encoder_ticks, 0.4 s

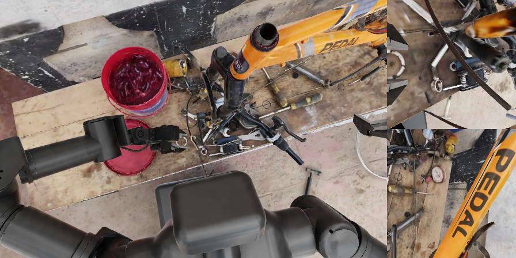R joints 70 -46 -116 -137 -90 70 34, 254 -436 336, 74 31 -60, 37 -93 -3, 107. L joints 79 128 47 -127 55 12 -19, 283 43 41, -12 -69 -71, -99 17 1, 39. Camera 165 24 969, 16 -3 -99, -19 -98 0
2843,1529,733,485,1023,2844,2432,107,2949,3500,2585,603,2676,2181,1828,39

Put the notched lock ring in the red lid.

2843,1529,733,485,1023,2844,2432,107,2918,3489,2596,579,2698,2198,1819,0
